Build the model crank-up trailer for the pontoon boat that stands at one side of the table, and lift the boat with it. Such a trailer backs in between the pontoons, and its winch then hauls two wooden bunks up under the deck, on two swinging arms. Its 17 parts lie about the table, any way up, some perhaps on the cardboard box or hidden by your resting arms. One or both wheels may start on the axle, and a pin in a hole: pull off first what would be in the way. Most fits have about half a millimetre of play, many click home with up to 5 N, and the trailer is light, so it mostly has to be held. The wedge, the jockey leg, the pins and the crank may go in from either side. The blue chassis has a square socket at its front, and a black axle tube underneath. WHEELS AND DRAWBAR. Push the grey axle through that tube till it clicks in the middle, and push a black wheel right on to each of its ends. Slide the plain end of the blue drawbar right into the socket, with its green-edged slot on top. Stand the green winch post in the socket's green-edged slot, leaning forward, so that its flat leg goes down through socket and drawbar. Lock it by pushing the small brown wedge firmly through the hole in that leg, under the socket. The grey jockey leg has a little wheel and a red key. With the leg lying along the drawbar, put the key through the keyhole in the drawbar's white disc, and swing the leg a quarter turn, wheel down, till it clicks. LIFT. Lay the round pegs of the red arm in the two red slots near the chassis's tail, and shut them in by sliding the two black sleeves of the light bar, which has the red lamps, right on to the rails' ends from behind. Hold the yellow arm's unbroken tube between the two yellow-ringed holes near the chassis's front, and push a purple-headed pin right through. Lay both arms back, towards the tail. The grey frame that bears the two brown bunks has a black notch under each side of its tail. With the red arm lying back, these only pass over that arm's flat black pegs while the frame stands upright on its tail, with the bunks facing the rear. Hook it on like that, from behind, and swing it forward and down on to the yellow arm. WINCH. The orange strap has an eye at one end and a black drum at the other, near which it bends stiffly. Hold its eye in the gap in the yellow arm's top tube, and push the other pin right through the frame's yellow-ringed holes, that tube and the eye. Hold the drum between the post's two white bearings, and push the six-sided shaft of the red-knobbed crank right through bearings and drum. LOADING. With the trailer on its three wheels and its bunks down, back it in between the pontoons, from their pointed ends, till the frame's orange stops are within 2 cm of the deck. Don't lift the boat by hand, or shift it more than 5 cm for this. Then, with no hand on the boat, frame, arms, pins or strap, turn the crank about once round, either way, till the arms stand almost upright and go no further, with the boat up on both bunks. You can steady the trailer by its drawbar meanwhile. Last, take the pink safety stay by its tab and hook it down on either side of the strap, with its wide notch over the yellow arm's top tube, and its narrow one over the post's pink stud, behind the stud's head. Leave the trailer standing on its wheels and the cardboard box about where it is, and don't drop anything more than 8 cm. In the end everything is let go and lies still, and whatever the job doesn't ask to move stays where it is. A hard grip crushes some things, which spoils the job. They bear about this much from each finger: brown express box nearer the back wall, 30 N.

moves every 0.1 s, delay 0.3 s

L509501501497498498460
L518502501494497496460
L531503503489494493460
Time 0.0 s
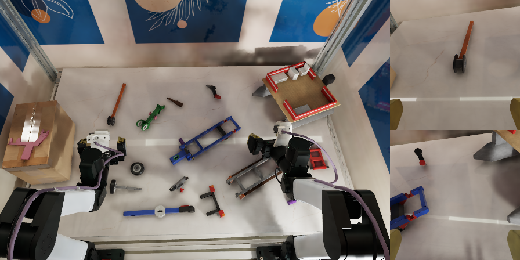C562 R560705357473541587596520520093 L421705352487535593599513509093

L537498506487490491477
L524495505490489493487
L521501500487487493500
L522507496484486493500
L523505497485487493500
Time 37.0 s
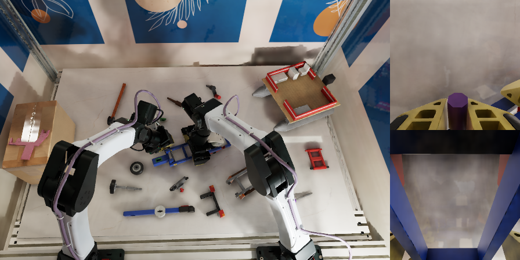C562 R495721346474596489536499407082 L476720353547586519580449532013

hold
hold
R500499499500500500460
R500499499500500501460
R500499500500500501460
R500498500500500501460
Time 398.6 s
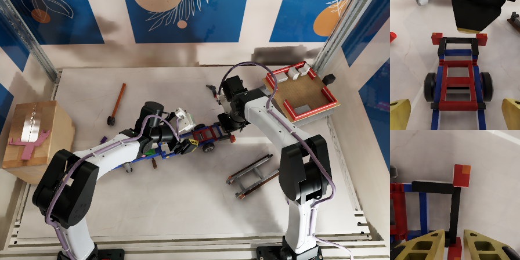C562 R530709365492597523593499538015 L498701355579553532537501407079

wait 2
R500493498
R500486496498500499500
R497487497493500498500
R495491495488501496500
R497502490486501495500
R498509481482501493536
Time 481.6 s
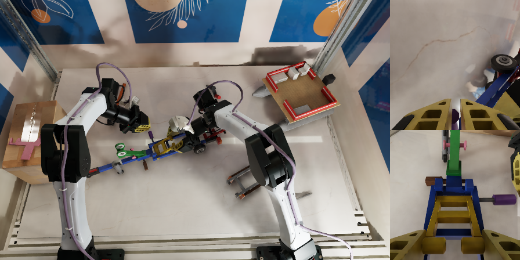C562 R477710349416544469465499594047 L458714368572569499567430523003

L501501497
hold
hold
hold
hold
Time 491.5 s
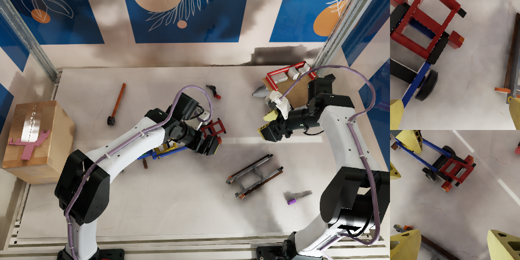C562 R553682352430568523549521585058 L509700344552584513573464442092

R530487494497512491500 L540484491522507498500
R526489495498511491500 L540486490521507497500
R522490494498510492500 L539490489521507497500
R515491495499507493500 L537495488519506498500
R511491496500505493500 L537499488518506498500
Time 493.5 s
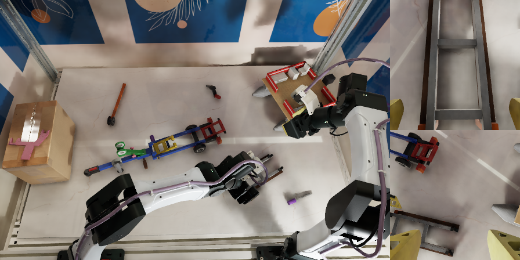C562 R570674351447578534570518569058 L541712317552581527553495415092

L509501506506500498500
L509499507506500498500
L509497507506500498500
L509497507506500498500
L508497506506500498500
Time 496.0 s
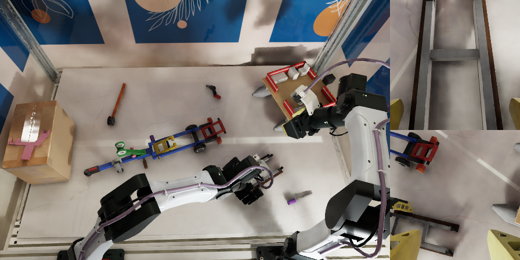C562 R570675351447578534570518569058 L546718319551580532552500415092

L503505505
L504505506
L505506505
L503505504
L501503503
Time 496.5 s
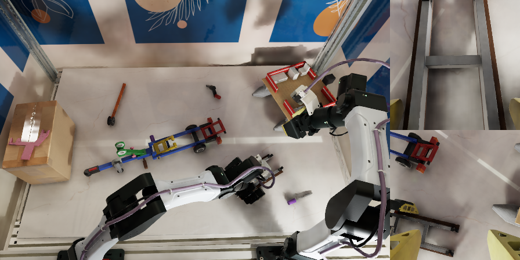C562 R570675351447578534570518569058 L548721320552580532552500415092

L500501503
L500500502
hold
hold
hold
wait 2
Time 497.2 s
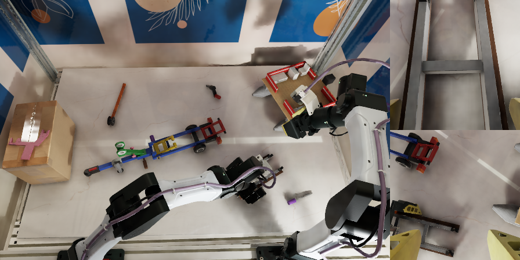C562 R570675351447578534570518569058 L549722321552579532552500415092

L498501503499499500500
L497502505499498500500
L497502505
L498501504
L499501503
L499500502
L499500502
L499499502
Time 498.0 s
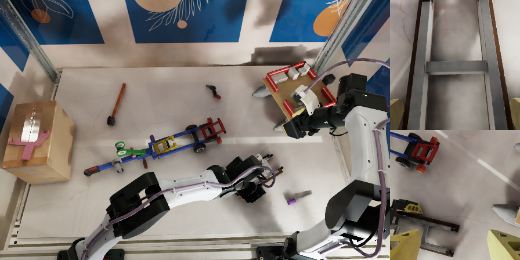C562 R570675351447578534570518569058 L549722322552579532553500415092

L499499502
hold
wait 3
L500500499500500500460
L500500499500500500460
L500500499500500500460
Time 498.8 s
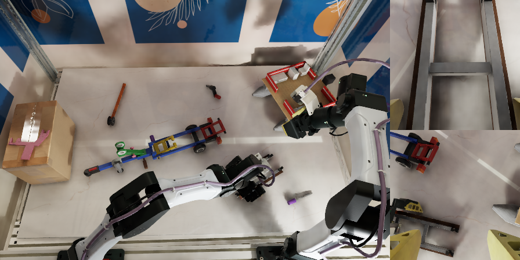C562 R570675351447578534570518569058 L549722323552579532553500415092

L500500499500500500460
L500501499500500500460
L500493499
L500486498
L499479499
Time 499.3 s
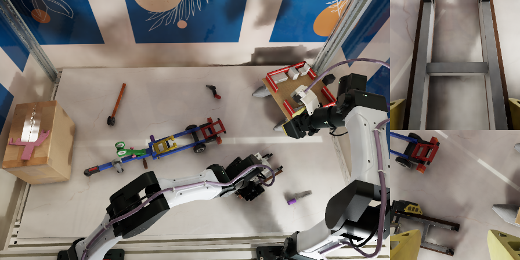C562 R570675351447578534570518569058 L549722323552579532553500415082

L499473498
L499475498
L499477498
L499478498
L499478499
L500477499
L501477499
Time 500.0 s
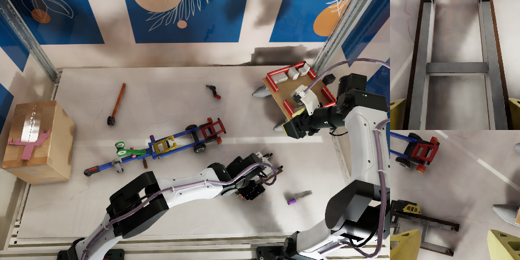C562 R570675351447578534570518569058 L549721322550580532554500416082

L501477500
L502478500502500497490
L502484500
L501494500
L500503499
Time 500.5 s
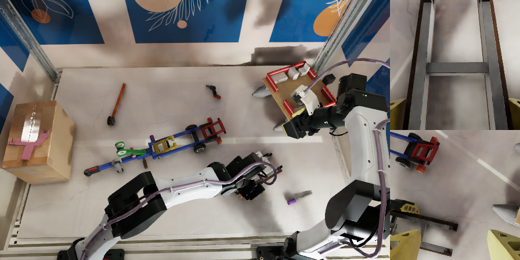C562 R570675351447578534570518569058 L548718322550580532554500416082

L500506499
L500506499
L499506500
L499506500
L499506500
L499506499
L499505500
L499505500
L499505500
L500505499
L500505500
L493496502498501501490
L487487504496501500490
L479477506491501499490
L471465510485501497490
L475461508487501495490
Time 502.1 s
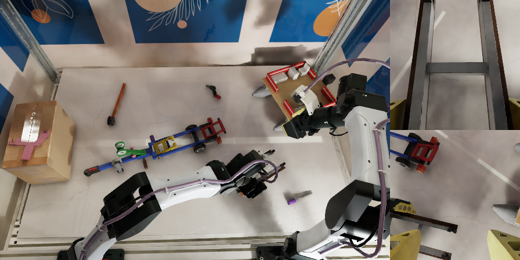C562 R570675351447578534570518569058 L549714322552579532554499416082

L478455506484501492490
L482454500481502489490
L483456497476502487490
L480457498474501486490
L481458498474500484490
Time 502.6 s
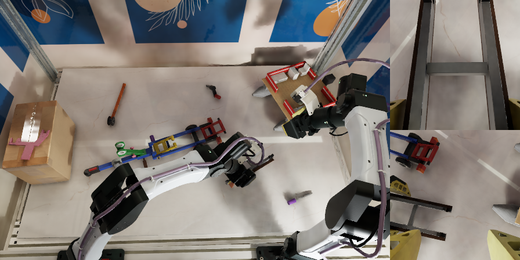C562 R570675351447578534570518569058 L539709328552583522556486418082

L483458494474500482490
L486458492475499481490
L487459491475498481490
L486463490475497482490
L486467489474496483490
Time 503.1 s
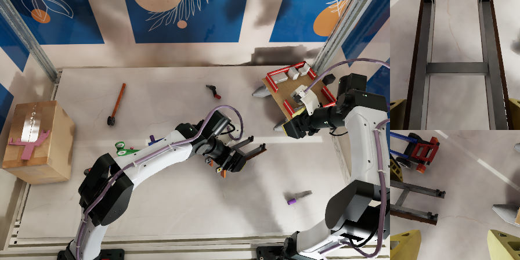C562 R570675351447578534570518569058 L531701333564577502556456430082

L487470490474494483490
L489468493475493483490
L490465495476492483490
L491463498477492483490
L491462498477492484490
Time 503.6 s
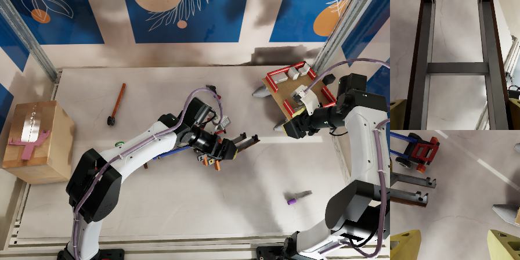C562 R570675351447578534570518569058 L525695333575565488554429454082

L490463498477492484490
L489464498477492486490
L488465498476492487490
R490500499500501504468 L487464499476492489490
R480500498500503507468 L486465498476492490490
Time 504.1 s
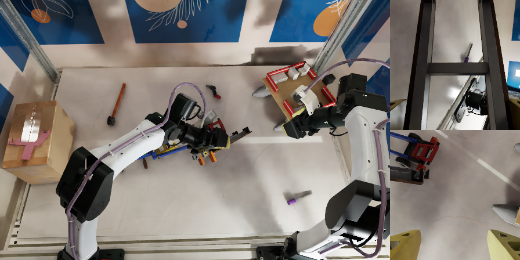C562 R570675351447578534570518569058 L520690335584551484549414486082

R467499497500507513484 L485465498476492493490
R456496497501509517500 L485466498476493495490
R465493501502508514500 L489471496482496495490
R466491505502509515500 L488472495482497497490
R464492508503511517500 L487470495481496498490
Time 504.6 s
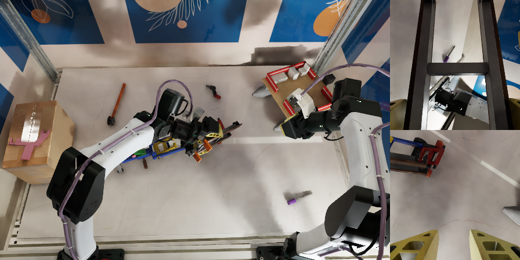C562 R564676348443574535571524566026 L516684338590542485544413520082

R465495505502510516500 L487470495483497498490
R462493505502511517500 L485469496482496498490
R461488509504512518500 L484468495480496498490
R465490509503511516500 L485469494482497498490
R464488509503512518500 L484468494482496498490
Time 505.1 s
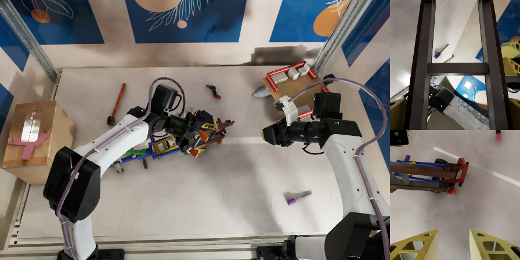C562 R550677345435564541573537558026 L512682341590540485542420542082

R463486511504514519500 L482468495480496499490
R467488510504513516500 L484469493482497498490
R467485512505515516500 L481468495482497498490
R467483516506517517500 L480471494480497498490
R472484515506516515500 L482473493482497498490
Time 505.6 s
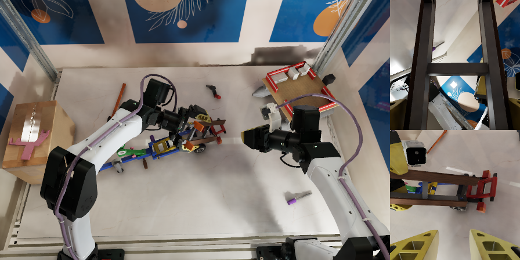C562 R534677341427551546569553550026 L507678343591540486540432562082

R470482515506518517500 L480477494484498498490
R471480516507519518500 L480481494485500498490
R473480514507518517500 L482481494488501497490
R478479515507518517500 L488487493490502497490
R483478518507518516500 L494497490491503497490
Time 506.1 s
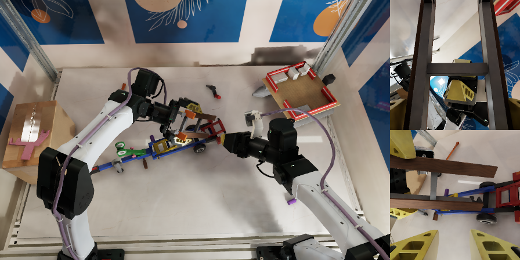C562 R519678339425539553563566541026 L500672346591540487536443574082

R485483517506516514500 L498501489492503497490
R488488516505515512500 L499500491493503496490
R492490515504513510500 L499500491494503496490
R494490514504512508500 L499500492494503496490
R495490513504511507500 L499501493494503497490
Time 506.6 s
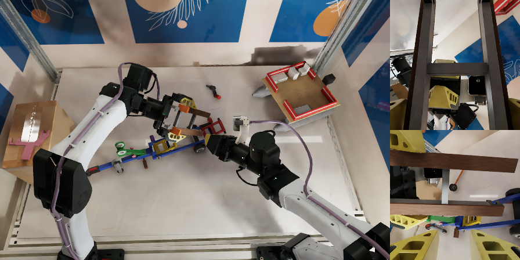C562 R508675338425526561556575536026 L497667346591540487534446577082

R494492511504510507500 L499502495495502498490
R494494510504510507500 L499502497497501499490
R494495510504510507500
R496495510504509505500
R499494511504508504500
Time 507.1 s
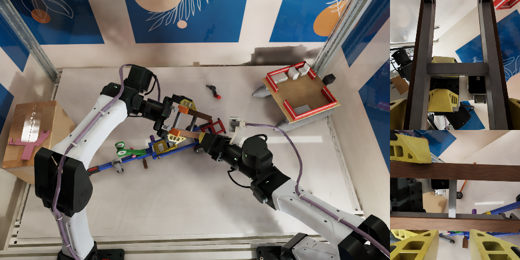C562 R504673339428521566552579533026 L497667345592536483535449579082

R502493511504507504500
R502494510504507503500
R502496509503506502500
R502497509503506502500
R501497507503505502500
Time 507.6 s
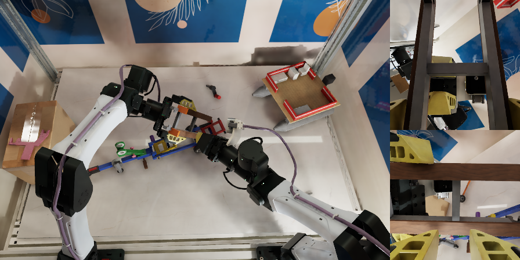C562 R502673339429518568550580532026 L497667344592535482535449579082

R501496505502504502500
R501496503502502501500
R501498501
hold
hold
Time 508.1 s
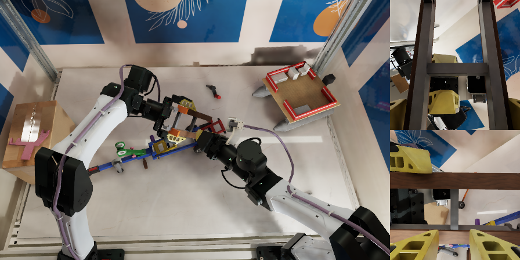C562 R503673341432515572551580531026 L497667344592535482535449579082

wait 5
R494502505
R490503510
R490502510
R488492512502500502500
R487481513504500504500
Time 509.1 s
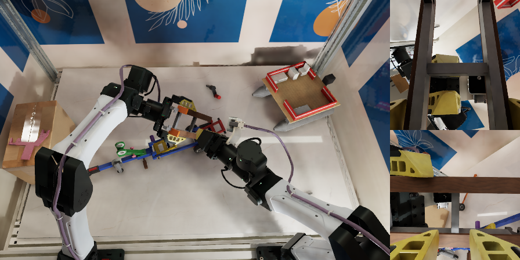C562 R502674342433516572551580530026 L497667344592535482535450579082

R486478515505500504500
R488481514504501504500
R491482511504501503500
R491483510503501503500
R491482511504501504500
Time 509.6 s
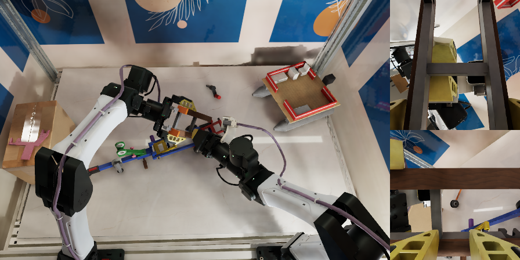C562 R499678345433520571553580528026 L497667344592535482535450579082

R489483512503501504500 L501499499
R489484512503501503500 L502498497
R491483510503501503500 L502497497
R494482508503501504500 L503497496
R494482507503501504500 L504496495500502498490
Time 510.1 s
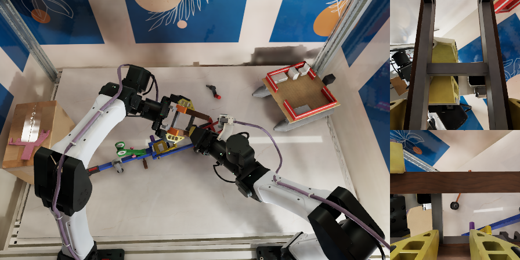C562 R497679347433520572553580528026 L495668346592537484534450579082

R494482507503500504500 L504496495500502498490
R495484506503500503500 L504496495500502498490
R496490503502499502500 L504496495499502498490
R499498500 L500497500
R500502499 L496499504
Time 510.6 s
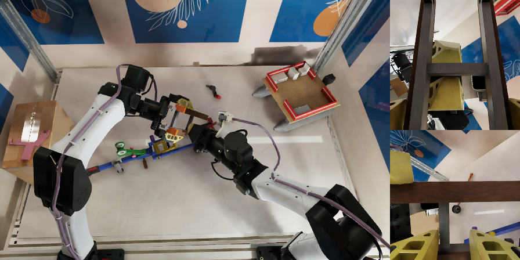C562 R496676349433517573552580529026 L495668346592537484534450580082

R500503499 L496500504
R501503499 L497500504
R501503499 L498500503
R501503499 L498500503
R501502499 L498500503
R501502499 L498500502
R501502499 L499500503
R501502499 L499499503
R502504497499501499500 L499500503
R503505495 L499500502
R503505495 L499499502
R502505495 L499500502
R501502496
R501501496
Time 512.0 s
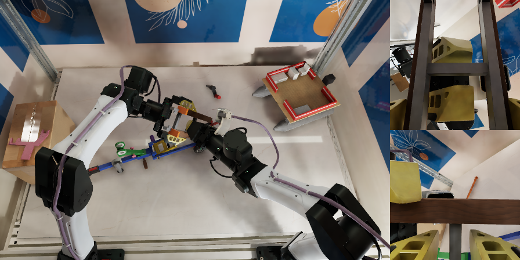C562 R495674350433516573551581530026 L497668344592535482535450579082

R501501496
R501501496
R501501496
R502499498
R502497499
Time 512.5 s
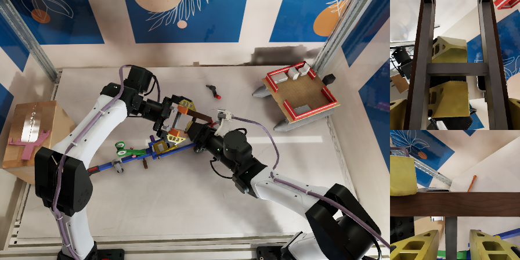C562 R495675349433516572551581529026 L497668344592536482535450579082

R502496500
R502497500
R501498500
hold
hold
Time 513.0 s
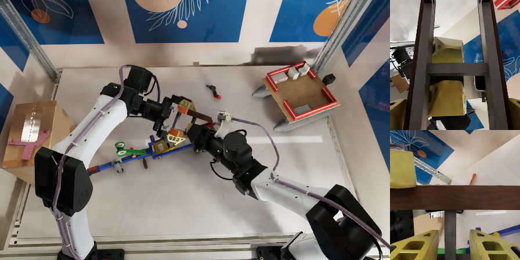C562 R496676348433517572552581529026 L497668344592536482535450579082

R500501500499500500474
R500501500499500500474
R500500500499500500492
R501501501499500499492
R501501500499500499492
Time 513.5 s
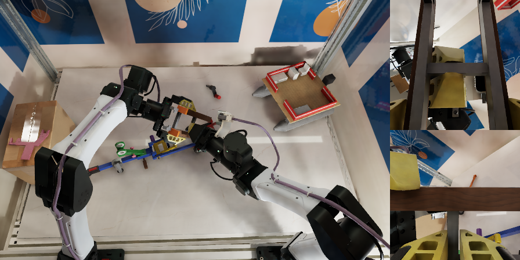C562 R496675348433516573551581529008 L497668344592536482535450579082

hold
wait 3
L500500500501500500514
L500500500501500500511
L500500500501500500510
R499497502
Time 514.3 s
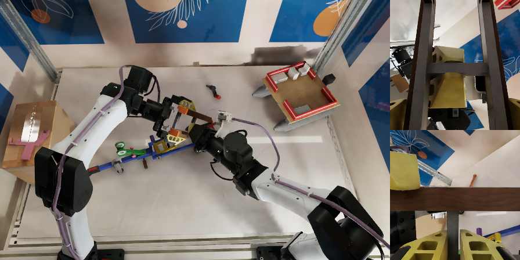C562 R496675348433516573551581529009 L497668344592536482535450579082

R499494502502500502492
R499493502502500502492
R499494502 L493499502
R498494502 L488497503
R498494501 L484495503
R498494501 L487497502
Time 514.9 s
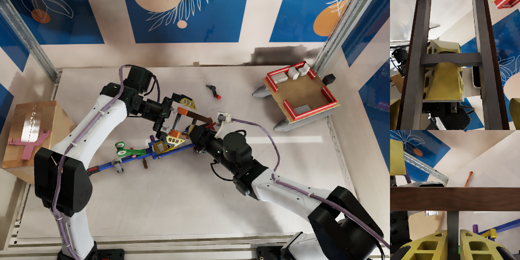C562 R496677348434520572553580527009 L497667344592536482535450579091

R498496501 L490499501
R499497501 L492501500496501500500
R499498501 L492502500495501500500
R499498501 L492506499494501500500
R498498500 L493509499493501500500
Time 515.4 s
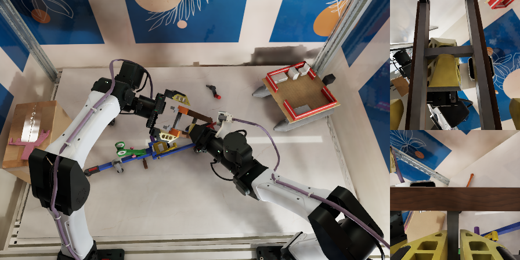C562 R496676348434518573552581527009 L492664346592536485534446577092

R498498500 L494510499492502500500
R499498501 L497510499492502500500
R499498501 L500513499491502500500
L501518499490501500500
L502519500490501500500
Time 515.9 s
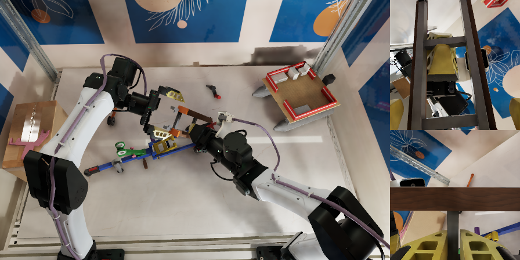C562 R496676348434518573552581527009 L488660346592537486534443575092

L502519501490501500500
R500502500 L502518500490501500500
R500502500 L502516500491501500500
L501509500494500500500
R499502500 L501502499
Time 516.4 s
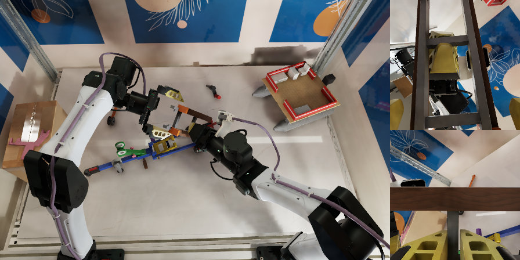C562 R496675348434517573552581528009 L488661346592536485535444576092

R499502500
hold
hold
hold
hold
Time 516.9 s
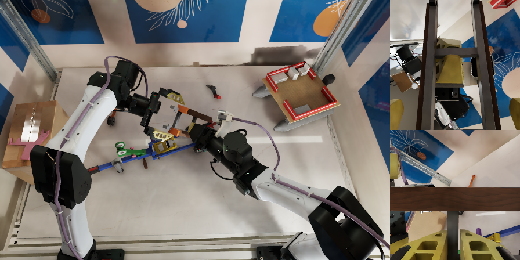C562 R496675348434517573552581528009 L488664346592535482535449578092

hold
R508494495501499498492
R516489489501497495492
R521489485500494489492 L491497501
R526493483498492484492 L482493503
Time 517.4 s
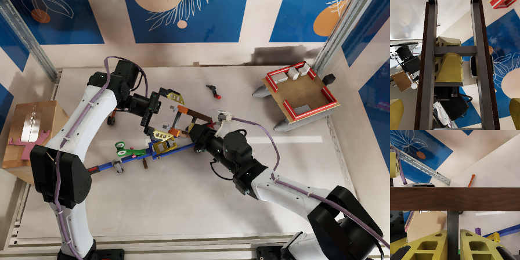C562 R496675348434517573552581528009 L488664346592535482535449579092

R524505483494488479492 L474485503501499502500
R520516484490485476492 L471479502500497504500
R518523482487483475492 L471480494497494509460
R518526479485481476492 L471484489494491515460
R519524475483479479492 L468491486493488519460
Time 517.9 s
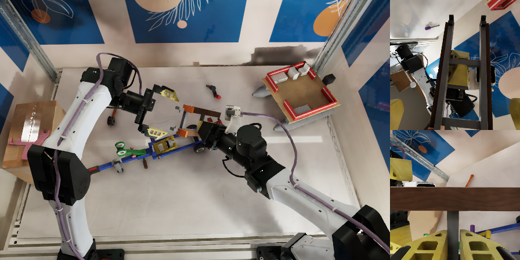C562 R503669347431523569559573535009 L483661348592536484533450580092

R519522474481478481492 L465489484495485522480
R518521474478477485492 L462490483496484523490
R517524473475476487492 L461499483494483523500
R518524472472475491492 L461510486492482524500
R518519471470475496492 L460518488491482525500
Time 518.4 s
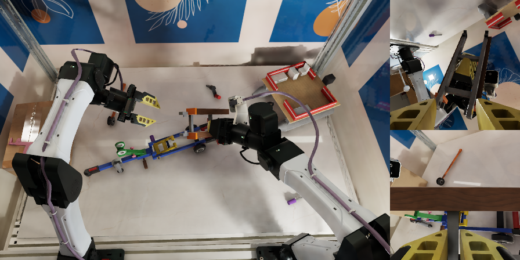C562 R510669346428546552568561541009 L472657346588548492529461588034

R517512475469477502492 L459520489492482525500
R516507477468479508492 L458520489494482525500
R516505484468482513492 L457521489494482525500
R515503489467485517492 L457522491496482525500
R514505496469489520492 L459523494497483524500
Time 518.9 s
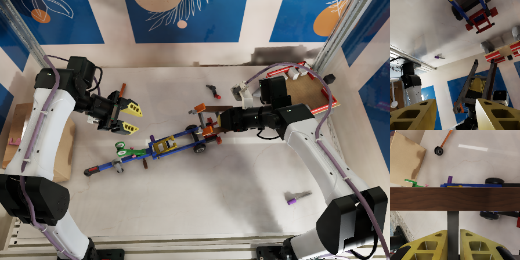C562 R517670350423559523562565544009 L460660341574567501517479596033

R513507500470492521492 L460524496498484523500
R510505496473495520492 L466519500500487521500
R508508498475498518492 L467518502501488520500
R507510500477500517492 L467519502502488519500
R507513507478501517492 L466521500502488519500
